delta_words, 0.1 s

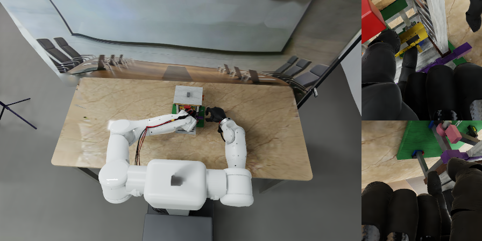R 146 1185 657, -85 50 13, -16 -2 -99, 21, tips 10 -130 186, 12 -161 187, -3 -130 114, 11 -124 105, 25 -126 96. L 35 1138 686, 8 7 99, 17 98 -9, 16, tips -9 143 198, -11 157 185, -25 138 99, -4 131 97, 12 130 94. Camera 1308, -1 88 47, 100 1 0

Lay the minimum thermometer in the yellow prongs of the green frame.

R tipaway 0 open 2t501500500i500501500l500500500 L up 1 away 3 tipaway 0 close 16t500500500i500500500
